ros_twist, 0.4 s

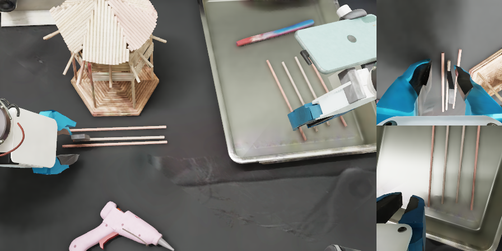R 258 -290 67, 25 14 -96, 20 -98 -10, 15. L 280 102 25, 25 -28 -92, 95 -12 30, 12. Camera 5 32 697, 39 -18 -90, -19 -98 11

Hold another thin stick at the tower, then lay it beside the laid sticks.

right_twist: {linear: {x: 0.000, y: -0.011, z: -0.004}, angular: {x: 0.04, y: 0.01, z: -0.08}}
right_gripper: {position: 0.015}
left_twist: {linear: {x: -0.009, y: 0.039, z: 0.103}, angular: {x: -0.12, y: -0.22, z: -0.03}}
left_gripper: {position: 0.028}
